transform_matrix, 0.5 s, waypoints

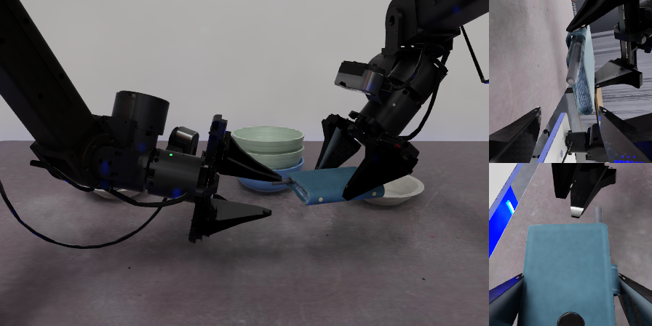R 298 -111 122, -24 61 -75, 95 32 -5, 78. L 267 -25 117, 2 -98 -21, -18 -21 96, 49. Camera -319 -10 353, 95 2 -32, 2 -100 0
right matrix: -0.212 0.946 -0.244 0.298 0.724 0.320 0.611 -0.111 0.656 -0.047 -0.753 0.122; gripper: 0.078
left matrix: 0.983 -0.183 0.023 0.267 -0.017 -0.214 -0.977 -0.025 0.184 0.960 -0.213 0.117; gripper: 0.049

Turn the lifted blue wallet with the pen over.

right matrix: -0.212 0.946 -0.244 0.298 0.725 0.320 0.610 -0.111 0.655 -0.048 -0.754 0.122; gripper: 0.067
left matrix: 0.938 0.004 0.347 0.263 0.347 -0.046 -0.937 -0.036 0.012 0.999 -0.045 0.119; gripper: 0.050
